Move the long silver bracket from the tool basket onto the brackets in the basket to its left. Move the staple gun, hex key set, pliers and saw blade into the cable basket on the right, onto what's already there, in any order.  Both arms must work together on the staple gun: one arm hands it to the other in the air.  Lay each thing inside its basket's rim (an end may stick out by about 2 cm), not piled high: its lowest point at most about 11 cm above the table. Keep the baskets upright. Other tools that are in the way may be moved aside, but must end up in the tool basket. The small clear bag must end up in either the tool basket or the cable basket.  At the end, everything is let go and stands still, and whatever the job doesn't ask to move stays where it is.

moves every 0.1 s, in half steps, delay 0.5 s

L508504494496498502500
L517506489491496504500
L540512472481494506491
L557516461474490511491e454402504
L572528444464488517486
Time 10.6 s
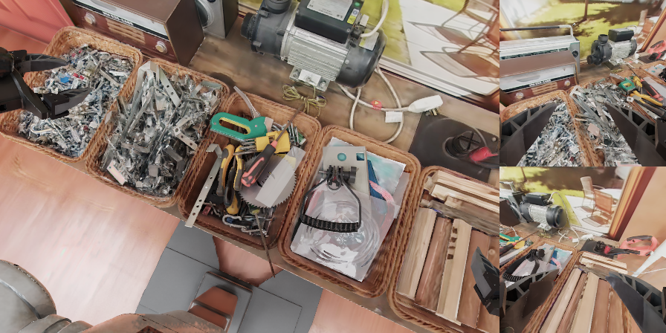C573 R600636252504557582600499496080e556632142 L413637332559557558570500429079e361630223

L583542430455484521490e455340558
L601552416445482525486e477370605
L617560401436480527490e499394648
L627568385426478531485e523410688
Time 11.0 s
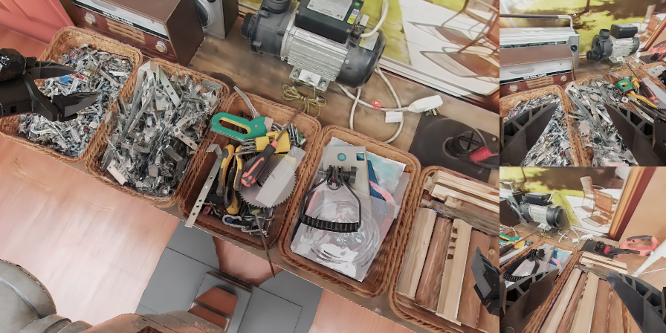C573 R600636252504557582600499496080e556632142 L420639328554564554574493434072e358623225

L634576370417476535489e551422719
L634590354410476540485e581432733
L629598342409478543490e608440730
L613608346430486536495e607454687
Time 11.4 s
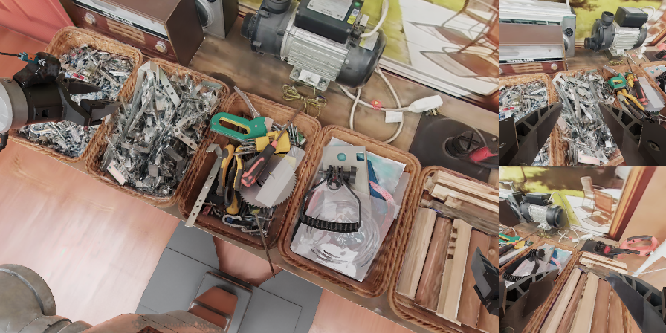C573 R600636252504557582600499496080e556632142 L431642322545576546581486443054e353605234

L590604373462496527500e596468631
L555578429491506510500
L539562458
L525546468
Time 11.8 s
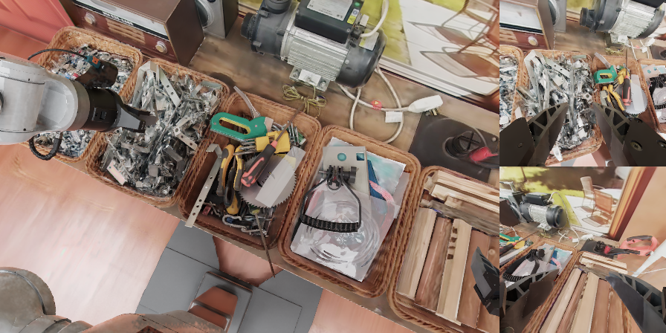C573 R600636252504557582600499496080e556632142 L452650309534592521589475462035e360595258

L514530477e526480521
L506514489e515476511
hold
hold
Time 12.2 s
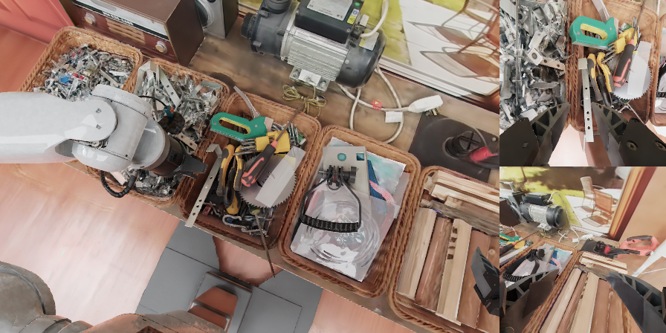C573 R600636252504557582600499496080e556632142 L467668292523597506592480467035e374590280

hold
hold
hold
hold
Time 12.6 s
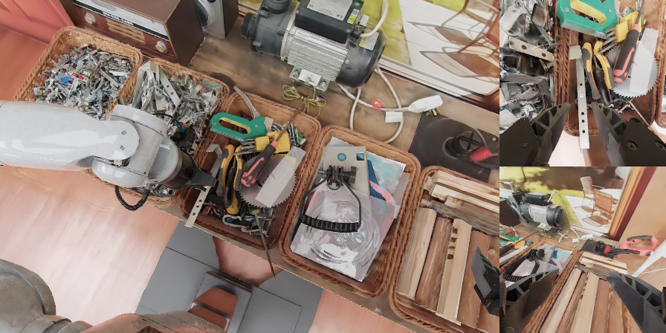C573 R600636252504557582600499496080e556632142 L469672289523597505592480467035e377589283

L504510500
L507522501
L506538500
L508546499e530484520
L506542498e530476520
L500534506
L502526506
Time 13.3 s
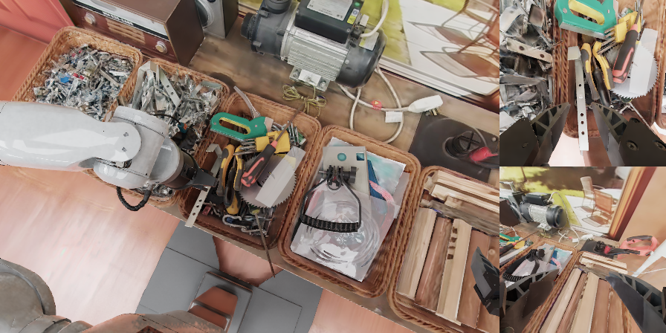C573 R600636252504557582600499496080e556632142 L470673289523597506592480466035e379588284

L503524501
L500514500498500501465e514486507
L497506499498500501465e510484502
L498500505501500502480
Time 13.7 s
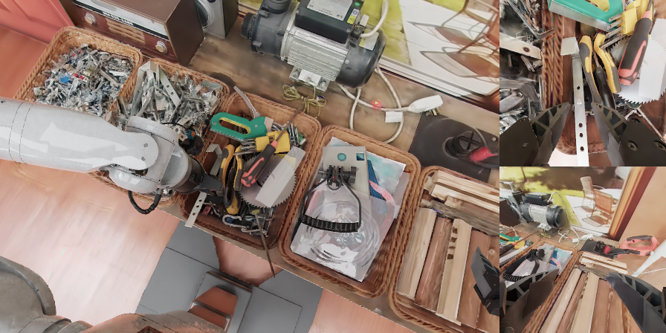C573 R600636252504557582600499496080e556632142 L472681289523597505592480466035e384587287

L497502503500498500481
L497500503500498500481
hold
hold
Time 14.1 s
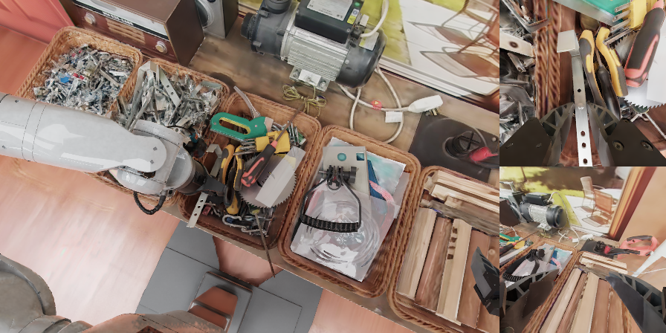C573 R600636252504557582600499496080e556632142 L472684289523597504592479466020e386586289

hold
hold
hold
hold
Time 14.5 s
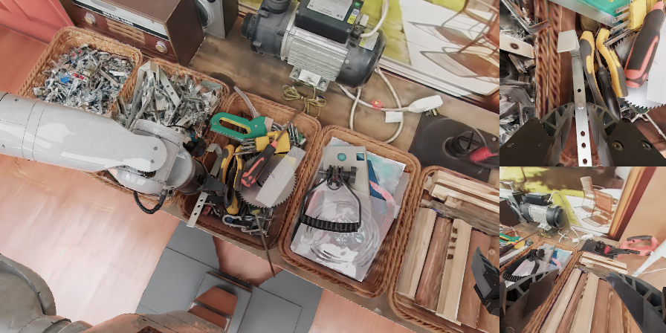C573 R600636252504557582600499496080e556632142 L472684289523597504592480466020e386585289

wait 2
L498490505
L497480508
L495464515
L494452516
L490436524513506510490
L489426524524512520490
L481416536532518525490
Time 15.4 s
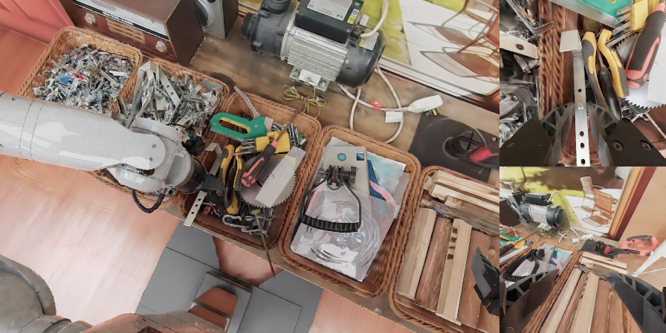C573 R600636252504557582600499496080e556632142 L471682290522597504592480467019e385584288

L468410548537520530490
L453438568522512517490
L443468581507504501490
L428490587
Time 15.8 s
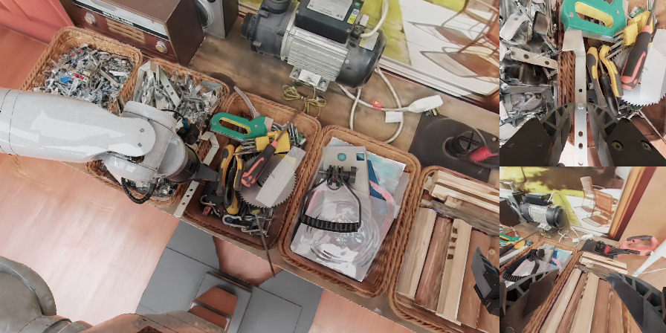C573 R600636252504557582600499496080e556632142 L467671294514598511593491463019e383580286

L430496586
L435516577e464522472
L441532571e477520481
L464548537
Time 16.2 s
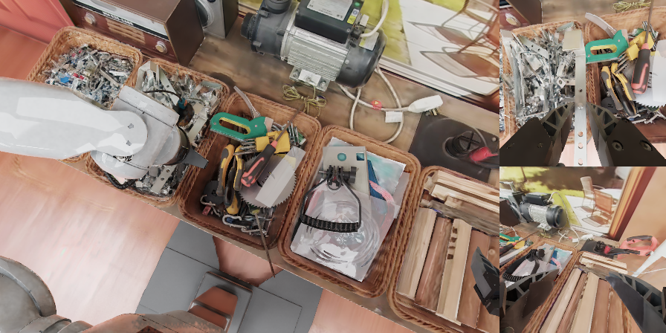C573 R600636252504557582600499496080e556632142 L457658307503597526588510454019e381575282

L489556509
L501548493
L502534495
L501524497
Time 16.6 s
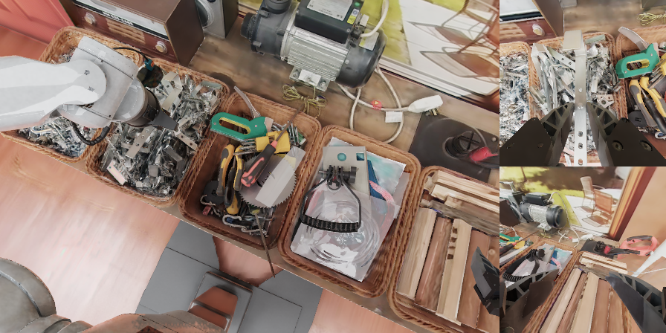C573 R600636252504557582600499496080e556632142 L443661324503596527589510455019e372580276

L501522497
L504512498498502501514
L503506497498502501510
L501504497500502500507
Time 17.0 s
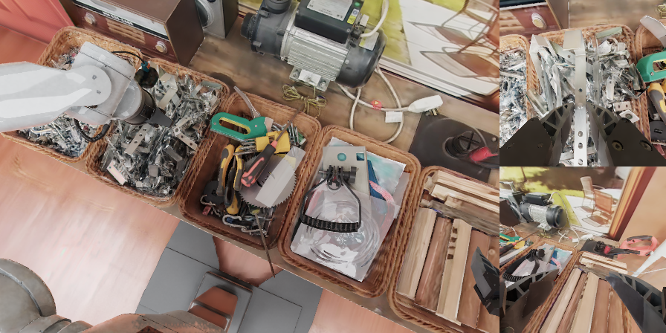C573 R600636252504557582600499496080e556632142 L442669326503596527589509456019e372583277

L503504497
L502504495
L502504495
L502502495
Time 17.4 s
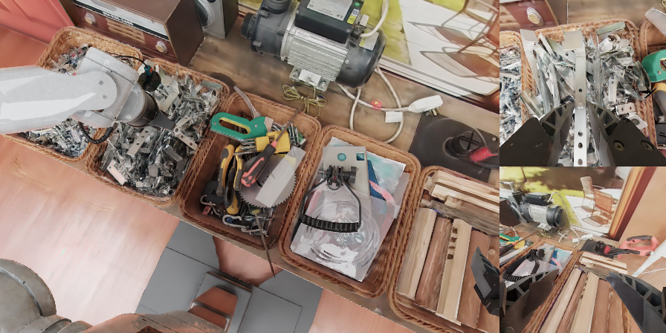C573 R600636252504557582600499496080e556632142 L442672326503596526589510456028e372583277

L502502495
L503502497
L503502497
L503502497
L503502497
L503502497
L503502497
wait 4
L498490496
L500478494
L498448490
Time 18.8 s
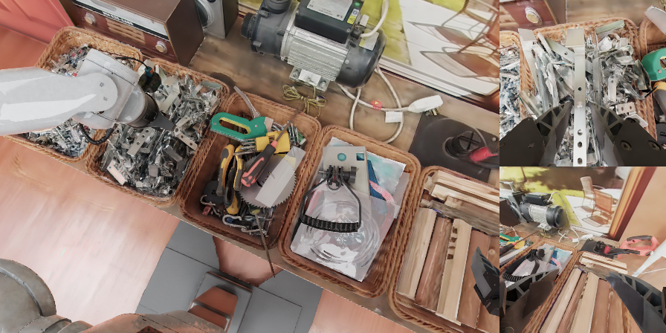C573 R600636252504557582600499496080e556632142 L442672326503596526589509455028e372583277

L498426486
L525420483
L549426477503502497500
L581458475502506495506
L604488474501508493506
L612506466498510494508
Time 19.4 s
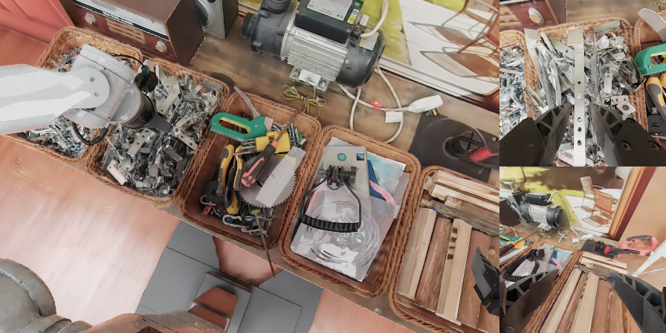C573 R600636252504557582600499496080e556632142 L441664322502597525589509455028e372581276

L610508469500508496505
L611508470500506496507
L613508470498508494505
L611516470500508494506
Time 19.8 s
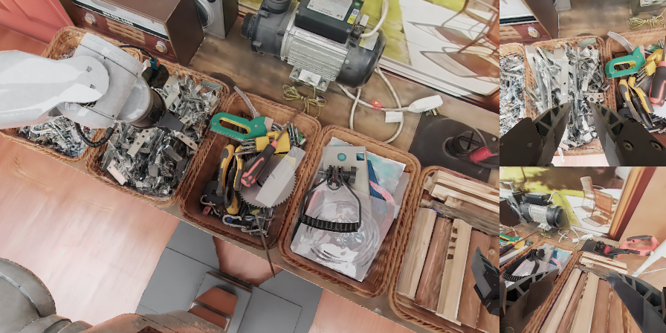C573 R600636252504557582600499496080e556632142 L457655316507597525588506453033e379574280

L610524469500506494500
L587538470
L568546476
L541538485e547540519
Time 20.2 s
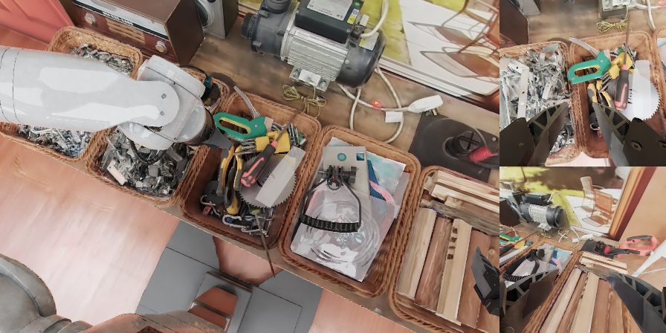C573 R600636252504557582600499496080e556632142 L480657309512597523586502448041e398569290

L526524489e525538513
L514510496
L506500500
L502496504
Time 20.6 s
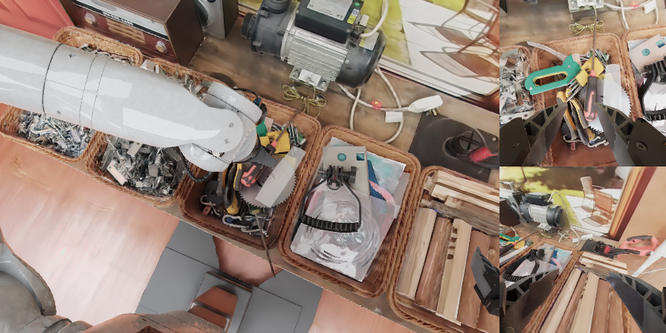C573 R600636252504557582600499496080e556632142 L499665303515596523584500446045e415570295

L502498504
L502498504
hold
hold
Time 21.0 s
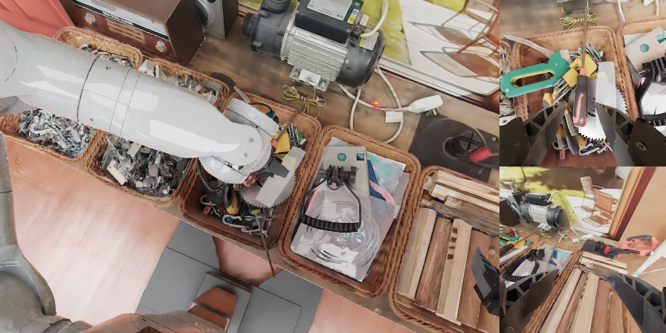C573 R600636252504557582600499496080e556632142 L502668301515596522584499446045e420574297

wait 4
L503510503501502502500
L504522505
L505538507498504501500
L506546508496506502500
L503542507
L502534506
L502528504
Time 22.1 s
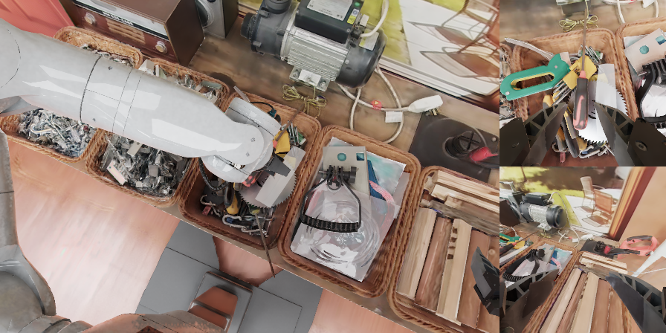C573 R600636252504557582600499496080e556632142 L503670302515596523584500445045e421575297

L501524502e516496497
L500514500500500500460e512490497
L497504503501500502460
L499500503500500500470
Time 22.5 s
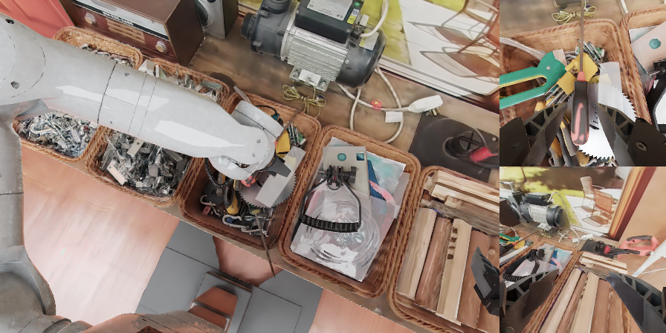C573 R600636252504557582600499496080e556632142 L504677304515597521582500443045e424579298

L499500503500500500472
L498500501500500500472
L498500501500500500472
hold
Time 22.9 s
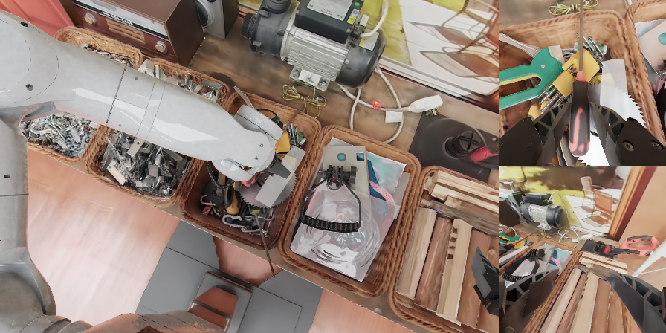C573 R600636252504557582600499496080e556632142 L504680304515597521582500443029e426579298

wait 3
R492502508498494496500 L498490501
R482504514496490495500 L500480500
R460512530491476489500 L500466500
R443516546488464481500e545444505 L502456499
R424520561481452475500e566424518 L497446499
R412528565478446473500 L496438495
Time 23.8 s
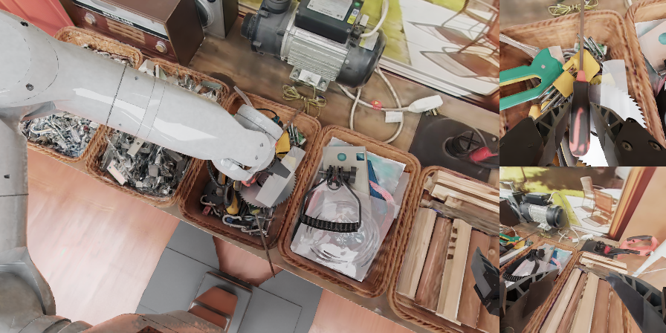C573 R600636252503557582600498498080e557631143 L504680304515597521582500443029e426578298

R406526570477442471500 L481422497
R408526571477442471500 L470408500
R413524571479442470494 L442426516e411492485
R417524570479444470494 L418452528e393512482
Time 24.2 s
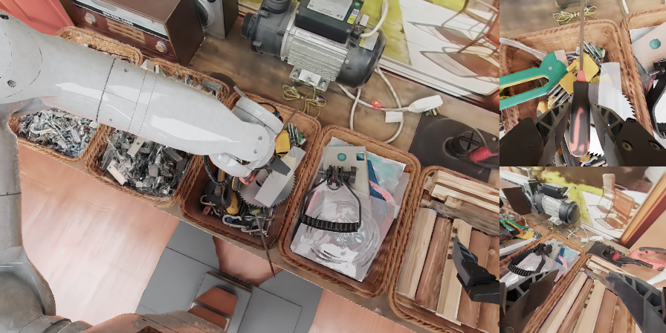C573 R589638261492564576597486522080e565621146 L503672304514597520582500443029e422574297

R417526570478444468495 L402478530
R418530567477444466500 L401488533
R416530568476444469500 L397494533
R415526571479444470500 L398494532
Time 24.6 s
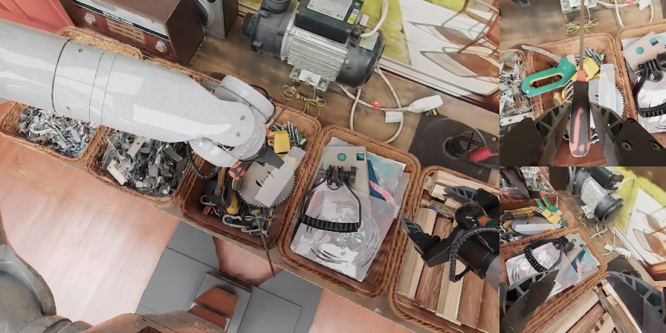C573 R570643276478578559574474562077e579599162 L495657305514597521582501442029e411569293

R413528571478442468500 L399492534
R412530570478440468500 L399492534
R413534567481446471500 L400492536
R418540563483452475500 L400494536
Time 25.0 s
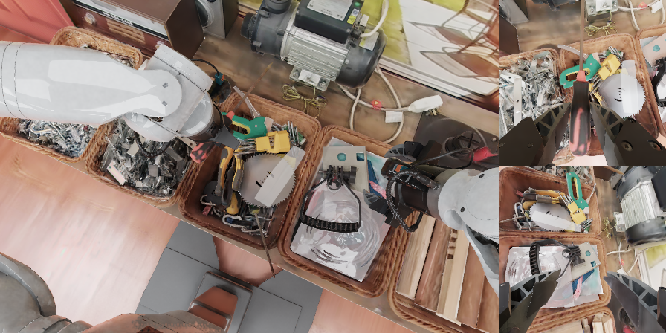C573 R552648291477590537537473589073e581572193 L474654312514597521581500442029e389574287

R417554555490472487500 L414494532
R414566549497492497500 L429494528
R430568534 L454494519
R439564526 L465494515
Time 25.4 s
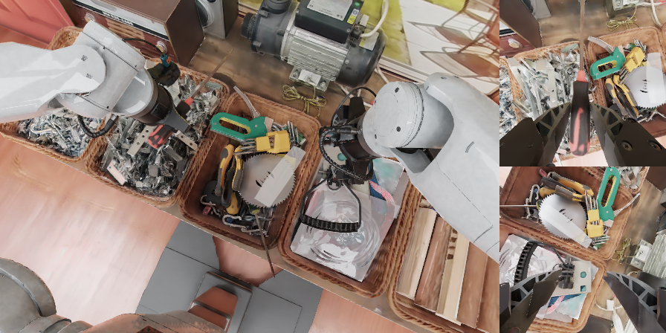C573 R535653305487598515492484598073e567563224 L452652319514597521581500442029e372581276

R459544515 L474494511
R473528507 L485496506
R488512507 L498498501
R494504502 Le504488498
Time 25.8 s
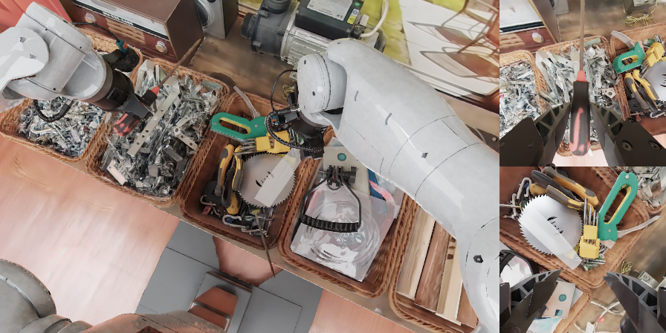C573 R519665315492599509479490597073e554568242 L439652324516597520582499442029e364585267

Le504488498
hold
hold
hold
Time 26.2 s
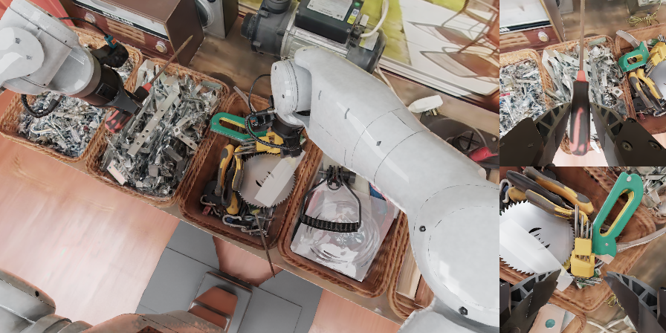C573 R513671317492599508479490597073e549573248 L436651325515597521582500443029e363579264

hold
hold
R501512502
R501524502
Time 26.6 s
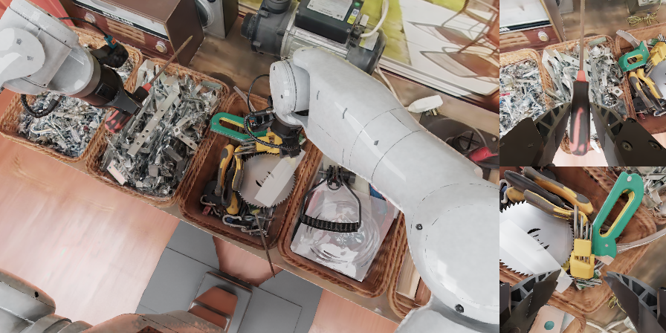C573 R513671317492599508479490597073e549573248 L436651325515597521582500443029e363578264

R501538502
R501548502501500497500
R500544500e481510512
R501536497e479504511
R507526501
R504522505
R501514502498500501460
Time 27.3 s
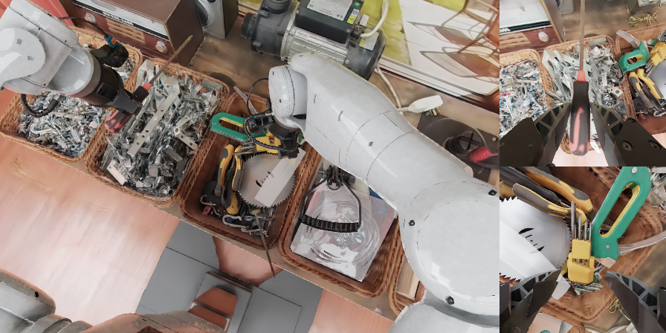C573 R513678318492599510479489597073e548576249 L436651325515597521582500443029e364578264

R501508497497500499460
R504502498499500498460
R502502499500500500460
R502502499500500500460
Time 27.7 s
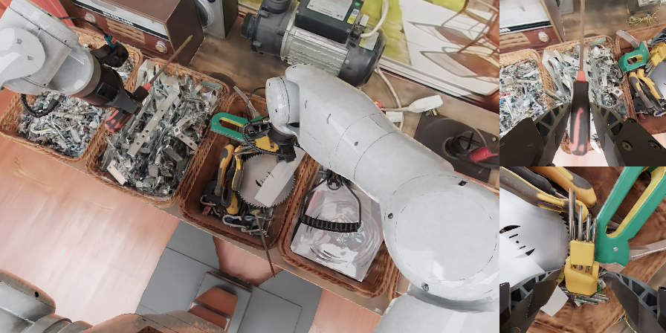C573 R512683318492599510479489597073e546578251 L436651325515597521582500443029e364578264

R502500499500500500460
hold
hold
hold
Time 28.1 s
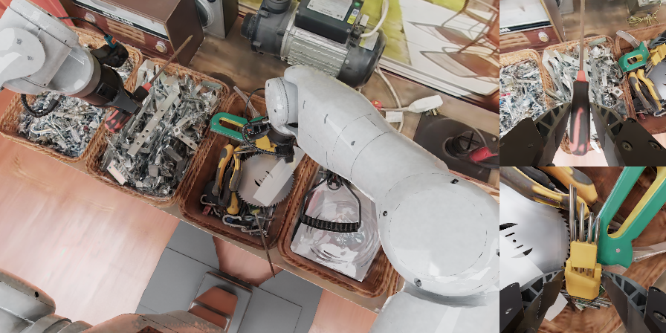C573 R512684318492599509479490597058e545579252 L436651325515597521582500443029e364578264

hold
R495494504
R489486509
R483470516
R481458521
R490436522502512499490e480460498
R501420519502522499490e485450491
R542414508501528497490
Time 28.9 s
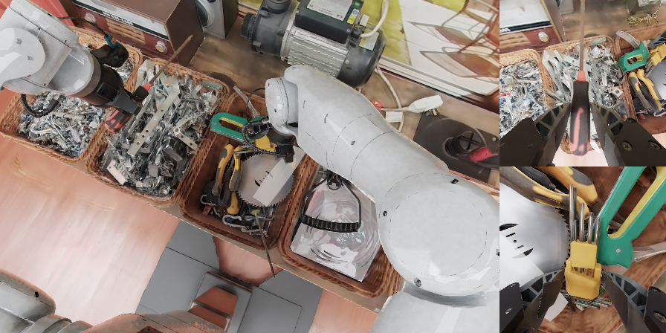C573 R511684318492599508479490597058e544578252 L436651325515597521582500443029e364578264

R569416495498536501490
R595448477494534502490
R607480466493528503490
R613498454489528505490
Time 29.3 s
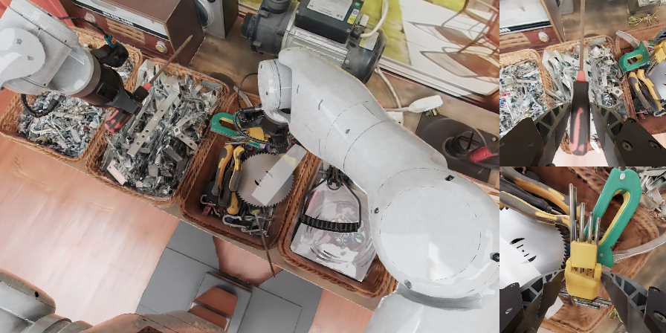C573 R509672321493599508487491599058e543573251 L436651325515597521582500443029e364578264

R612498457489530505490
R613498459491530504490
R615496458491530504490
R615496458490530502490
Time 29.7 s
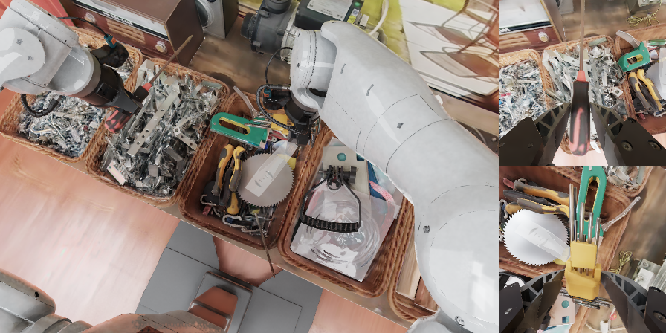C573 R527662317493600506510495599058e550566244 L436651325515597521582500443029e364578264

R616498460490528502490
R600522464493524503490e539532475
R589548469494522502490e535546485
R542564480495514504490
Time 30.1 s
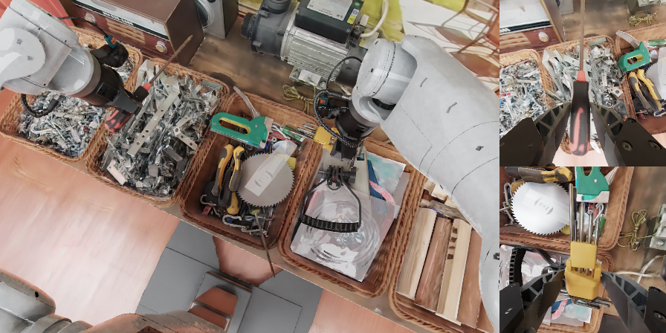C573 R549662307490599499531504595058e561567237 L436651325515597521582500443029e364578264

R513566495
R499550498
R497532499
R499522503
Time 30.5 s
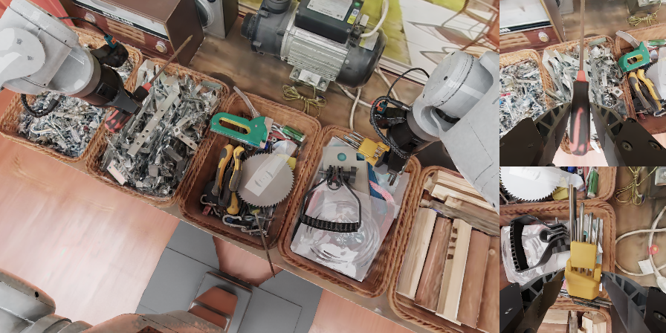C573 R570667300488599496547509588058e567571232 L436651325515597521582500443029e364578264

R499520503
R498512501500500500514
R497506499500498500514e492496508
R497504499498498501511e494496507
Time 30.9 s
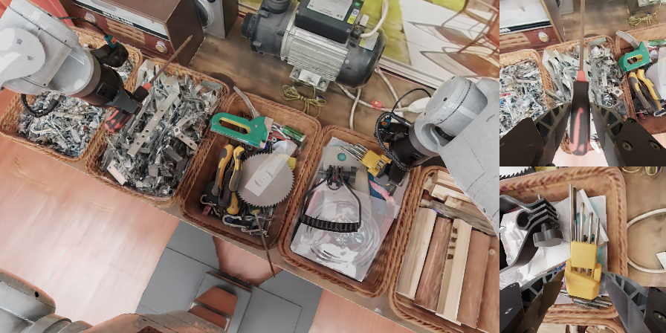C573 R572677298487599495549511587058e569577233 L436651325515597521582500443029e364578264

hold
hold
hold
hold
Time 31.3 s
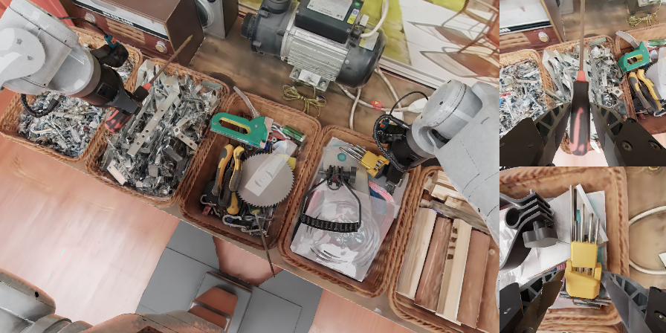C573 R571679299487599496549510587069e569579233 L436651325515597521582500443029e364578264

hold
hold
hold
hold
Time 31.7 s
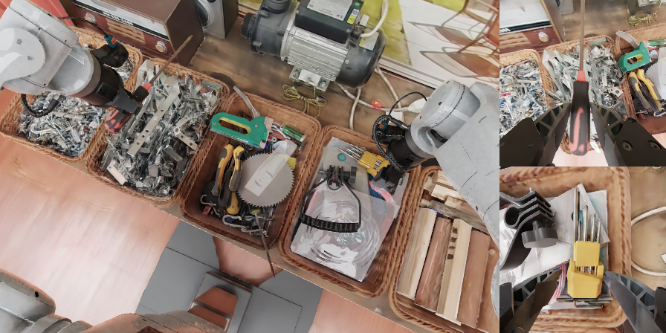C573 R572679299487599495548511587070e568578234 L436651325515597521582500443029e364578264

R500488500
R503478501
R506448504
R510424504
R499416507502494499500
R483422507502486499500
R438454507502458499494
R404482508502434499494
R380496505497426499491
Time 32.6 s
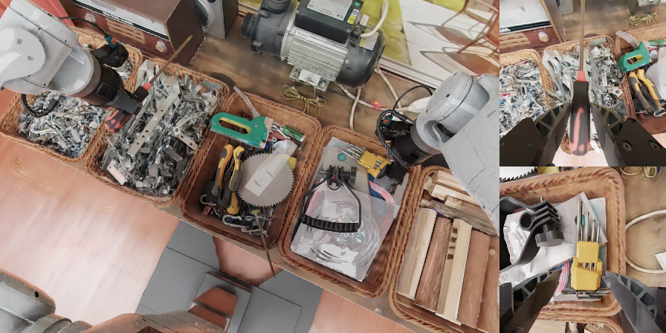C573 R572670299487599494548512587070e567574233 L436651325515597521582500443029e364578264

R380498505497428499493
R378502504498426501491
R380502503500426500494
R379502506499428498492
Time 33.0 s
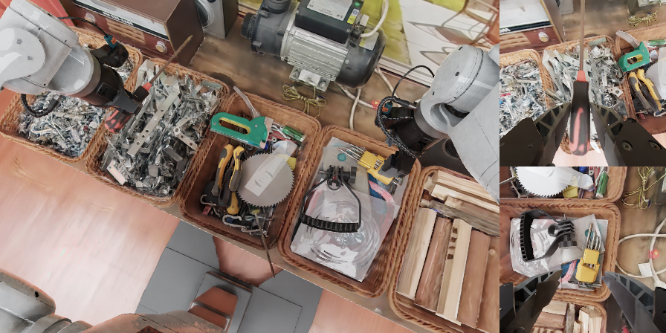C573 R561660300489599491521511597065e564567234 L436651325515597521582500443029e364578264

R376502505497428499494
R378504504497426499491
R379506501498426501493
R379506501498428501491
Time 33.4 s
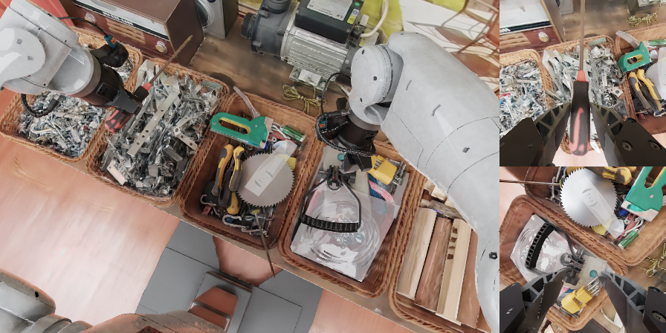C573 R537661301496599486468512594054e554565240 L436651325515597521582500443029e364578264

R380506503498428501494
R388516506500438500493
R396526507500452500495
R415542505498476501500
